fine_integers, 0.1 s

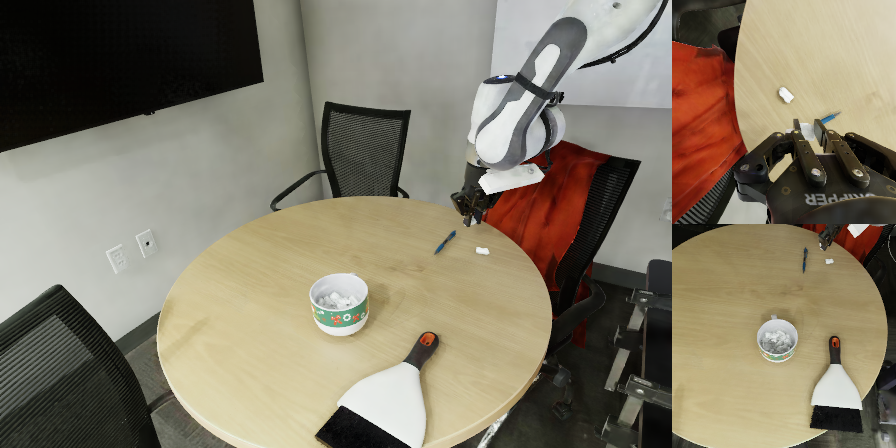R 546 -281 99, 11 -9 -99, 61 80 0, 25. Camera 311 581 587, 53 -69 -48, -82 -57 -10
54646,-28067,9908,9603,28468,-765,2478

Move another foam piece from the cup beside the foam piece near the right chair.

52944,-31539,8573,10097,28334,-697,0
